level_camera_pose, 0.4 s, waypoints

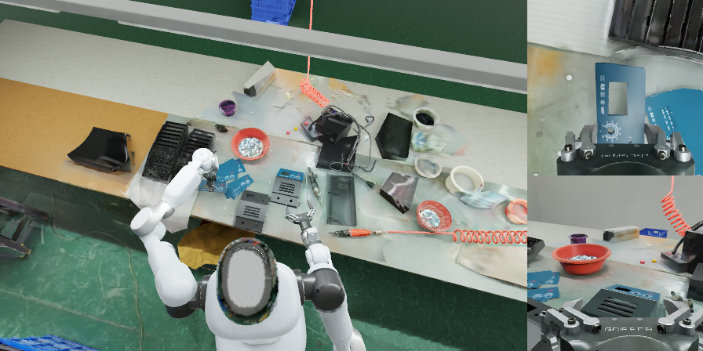R 155 1253 513, -21 27 94, 97 -2 23, 102. L -275 1340 643, -2 100 5, 7 -5 100, 61. Camera 1408, 0 88 47, 100 1 0
R539813378479527594597498523102 L431835411498600505507495600061

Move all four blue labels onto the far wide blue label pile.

L445837433498600506491494599050
